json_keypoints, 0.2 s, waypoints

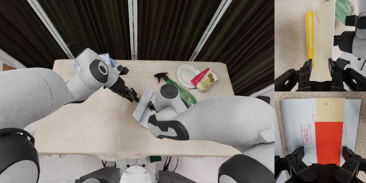R 431 -75 11, 0 0 -100, -38 -93 0, 82. L 456 73 147, -28 -63 -72, -25 -68 69, 36. Camera 199 33 862, 39 3 -92, 7 -100 0
{"right": {"points": [431.0, -74.0, 131.4, 450.6, -27.5, 11.2, 412.2, -121.7, 11.6]}, "left": {"points": [489.3, 148.8, 234.1, 449.0, 53.8, 166.8, 463.1, 91.9, 128.0]}}

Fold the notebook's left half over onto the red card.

{"right": {"points": [430.9, -72.4, 129.5, 450.2, -25.7, 9.4, 412.2, -119.9, 9.6]}, "left": {"points": [482.5, 148.1, 240.4, 443.9, 50.3, 176.1, 458.2, 87.3, 136.0]}}
